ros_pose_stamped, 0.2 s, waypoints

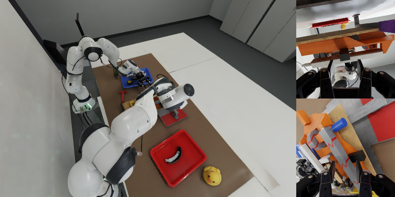R 608 -75 196, 0 50 -86, -46 -77 -45, 43. L 575 180 132, 9 -100 0, 98 9 17, 50. Camera 245 -528 951, 26 55 -79, 90 -43 0
right_pose: {position: {x: 0.6081, y: -0.0748, z: 0.1962}, orientation: {x: -0.937, y: 0.230, z: 0.062, w: 0.254}}
right_gripper: {position: 0.0435}
left_pose: {position: {x: 0.5746, y: 0.1801, z: 0.1317}, orientation: {x: 0.518, y: 0.482, z: -0.430, w: 0.561}}
left_gripper: {position: 0.0498}

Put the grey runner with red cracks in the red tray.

right_pose: {position: {x: 0.6192, y: -0.0619, z: 0.2080}, orientation: {x: -0.970, y: 0.161, z: 0.034, w: 0.179}}
right_gripper: {position: 0.0432}
left_pose: {position: {x: 0.5747, y: 0.1812, z: 0.1250}, orientation: {x: 0.491, y: 0.510, z: -0.484, w: 0.515}}
left_gripper: {position: 0.0502}
